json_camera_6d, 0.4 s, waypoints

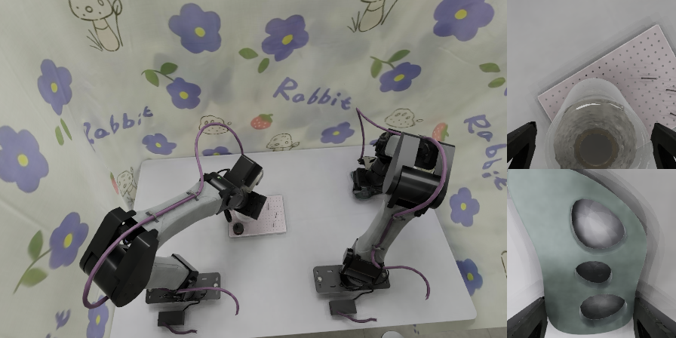R 367 75 980, -5 54 84, 100 9 0, 57. L -25 93 874, 18 18 97, 89 38 -24, 82. Camera 898, -1 -52 -86
{"right": {"position": [0.367, 0.075, 0.980], "rotation": [0.077, -0.835, 0.545, 0.996, 0.092, 0.000], "gripper": 0.057}, "left": {"position": [-0.025, 0.093, 0.874], "rotation": [0.412, -0.907, 0.088, 0.892, 0.383, -0.239], "gripper": 0.082}}

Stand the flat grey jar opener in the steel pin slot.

{"right": {"position": [0.302, 0.074, 0.938], "rotation": [0.028, -0.823, 0.568, 0.948, 0.202, 0.246], "gripper": 0.054}, "left": {"position": [-0.037, 0.083, 0.845], "rotation": [0.412, -0.907, 0.088, 0.892, 0.382, -0.242], "gripper": 0.082}}
